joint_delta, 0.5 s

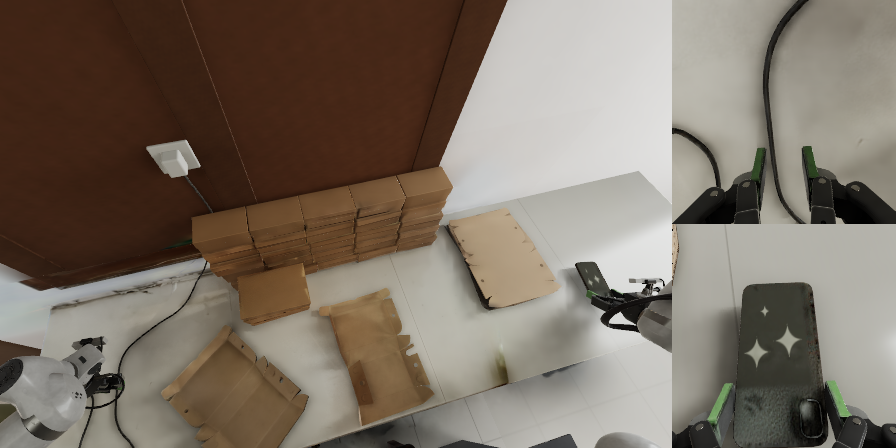R joints 69 -54 -120 -127 53 187 -116, 405 -753 29, 69 -11 -72, -18 -98 -2, 75. L joints -109 -57 145 -75 33 122 34, 515 809 42, 1 -2 -100, -3 -100 2, 30. Camera 290 204 1060, 50 -13 -86, -25 -97 0

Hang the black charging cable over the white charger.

R503458499516484528478460 L470448508577517484484501
